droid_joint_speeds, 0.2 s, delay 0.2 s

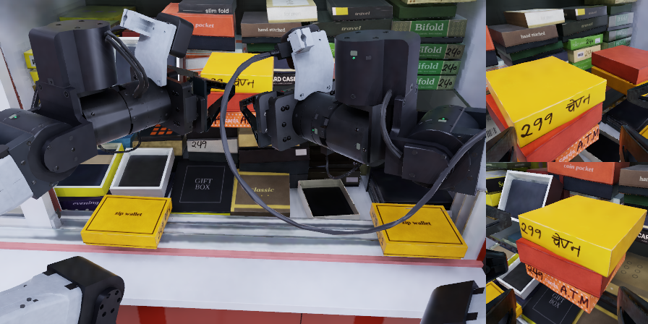R joints 59 46 37 1 21 1, 212 11 301, 78 62 -13, 62 -78 4, 70. L joints -24 26 34 -11 12 1, 218 95 319, 81 -58 -5, -58 -81 -1, 70. Camera -277 -4 504, 85 9 -53, 10 -99 0

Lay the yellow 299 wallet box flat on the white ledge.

[0.05, 0.05, 0.03, 0.00, 0.06, 0.00, 0.28, 0.04, 0.01, 0.02, -0.02, 0.03, 0.01, 0.28]
